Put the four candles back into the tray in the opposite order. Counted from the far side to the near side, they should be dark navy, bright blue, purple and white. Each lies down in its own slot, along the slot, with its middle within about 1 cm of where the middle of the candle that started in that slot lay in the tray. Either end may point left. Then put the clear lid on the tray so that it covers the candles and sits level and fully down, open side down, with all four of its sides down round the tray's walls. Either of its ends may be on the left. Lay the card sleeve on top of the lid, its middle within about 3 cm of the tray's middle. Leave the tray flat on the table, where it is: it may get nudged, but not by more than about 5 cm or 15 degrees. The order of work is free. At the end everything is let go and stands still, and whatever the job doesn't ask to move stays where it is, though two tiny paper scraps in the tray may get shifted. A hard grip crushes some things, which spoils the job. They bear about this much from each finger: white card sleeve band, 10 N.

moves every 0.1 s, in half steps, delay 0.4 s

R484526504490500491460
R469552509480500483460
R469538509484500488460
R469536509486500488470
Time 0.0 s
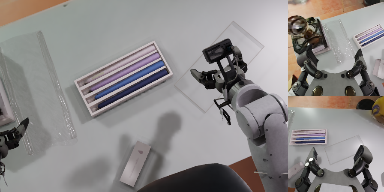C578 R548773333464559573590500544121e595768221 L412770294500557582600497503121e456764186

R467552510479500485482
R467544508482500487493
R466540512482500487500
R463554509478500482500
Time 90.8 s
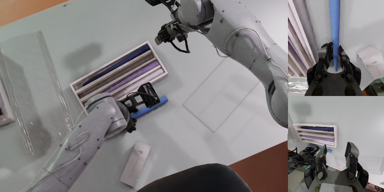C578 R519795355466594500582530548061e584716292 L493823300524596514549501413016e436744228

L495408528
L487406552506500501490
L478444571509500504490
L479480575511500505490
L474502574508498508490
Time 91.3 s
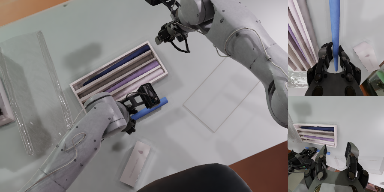C578 R519795355465594500582530548061e584716292 L493816299523597512549499413016e434743229

L484498548507498506490
L487496546507498504490
L482500555507500504490e518476529
L482500557507500506490e521476532
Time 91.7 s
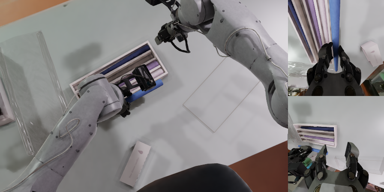C578 R519795355465594500582530548061e584716292 L488808311520597517549505413016e435738235

L484498550507500506490
L493496527
L494496523503500503490
L494496525
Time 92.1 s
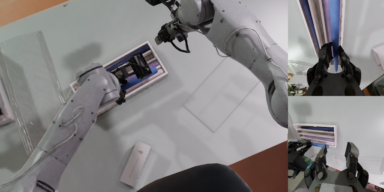C578 R519795355465594500582530548061e584716292 L485809321517596521549511414016e439736239

L496494526503500503490
L494494523
L497496520
L496496517504500501490
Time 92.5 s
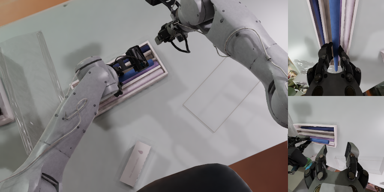C578 R519795355465594500582530548061e584716292 L482810326514596524549514414016e441733243

L498494518
L498494518503498503490
L498494516
L502494511
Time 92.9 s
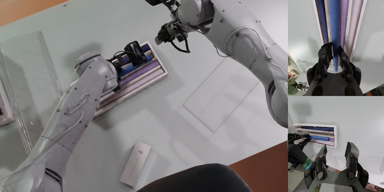C578 R519795355465594500582530548061e584716292 L481810330513596525549515414016e444732245

L502494507
L503494505
L503494505
L503492505
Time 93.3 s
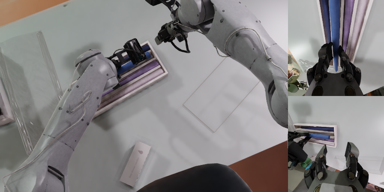C578 R519795355465594500582530548061e584716292 L480810332511596526550517415016e445731245

L503494505
L501496502
hold
hold
hold
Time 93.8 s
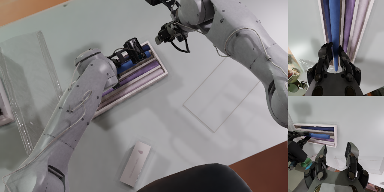C578 R519795355465594500582530548061e584716292 L480810332511596526550518415016e445731246

L501510502497500503490
L501518502497500505490
L504516501497500505490
L504512501497500505490
L506512501
L506512501497502503490
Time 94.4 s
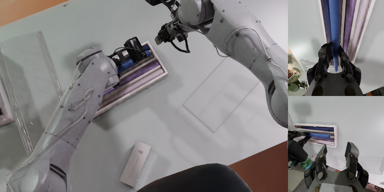C578 R519795355465594500582530548061e584716292 L481811333510596526549518415016e447731247

L505510503
L509504506499500504490
L509504504
L505504503500500502514
